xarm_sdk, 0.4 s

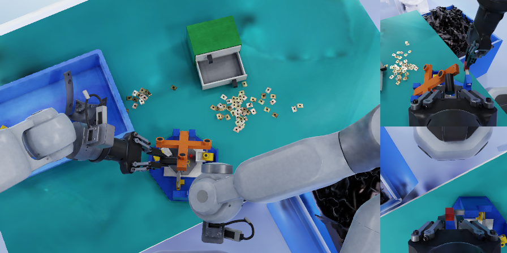R 291 -55 105, 17 -1 -99, 5 100 -1, 18. L 357 57 170, -4 -71 -70, -100 7 -1, 19. Camera 115 3 1254, 29 0 -96, -2 -100 0
right.set_servo_cartesian([291.0, -54.5, 105.1, -179.7, 9.7, 177.0])
right.set_gripper_position(169)
left.set_servo_cartesian([356.5, 56.6, 170.3, -179.3, -45.7, -94.2])
left.set_gripper_position(182)

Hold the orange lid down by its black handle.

right.set_servo_cartesian([290.9, -54.7, 105.1, -179.7, 9.7, 177.0])
right.set_gripper_position(48)
left.set_servo_cartesian([322.9, 59.3, 121.2, -180.0, -45.4, -93.8])
left.set_gripper_position(80)
